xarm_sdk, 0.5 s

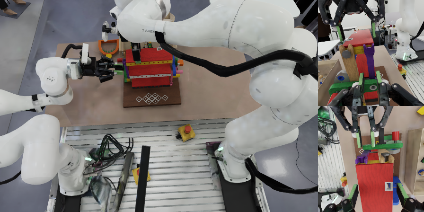R 370 39 291, 1 0 -100, 100 1 1, 83. L 348 130 222, 0 -99 -16, -100 1 -1, 26. Camera -193 -21 939, 43 -2 -90, -7 -100 -1
right.set_servo_cartesian([369.6, 39.4, 291.2, 179.6, 0.0, 90.8])
right.set_gripper_position(850)
left.set_servo_cartesian([348.2, 130.2, 221.8, -175.4, -80.9, -94.9])
left.set_gripper_position(270)

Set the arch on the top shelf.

right.set_servo_cartesian([367.0, -23.9, 348.3, 179.9, 0.3, 90.8])
left.set_servo_cartesian([378.5, 184.5, 286.9, -195.9, -74.4, -63.4])
left.set_gripper_position(266)
